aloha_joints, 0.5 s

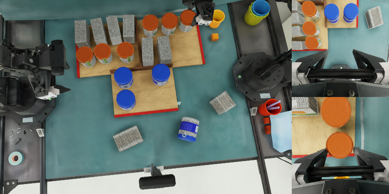R joints -56 2 32 20 48 -70, 266 -222 87, 1 32 -95, 100 2 2, 66. L joints 0 -43 38 0 72 0, 1 247 247, -1 -40 -92, -100 0 1, 66. Camera -236 12 930, 21 -1 -98, -10 -99 -1
[0.008, -0.754, 0.659, -0.006, 1.251, 0.003, 0.99, -0.973, 0.031, 0.550, 0.354, 0.829, -1.215, 0.99]

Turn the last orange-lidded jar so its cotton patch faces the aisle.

[0.008, -0.754, 0.659, -0.006, 1.251, 0.003, 1.00, -0.960, 0.016, 0.571, 0.343, 0.811, -1.145, 0.57]
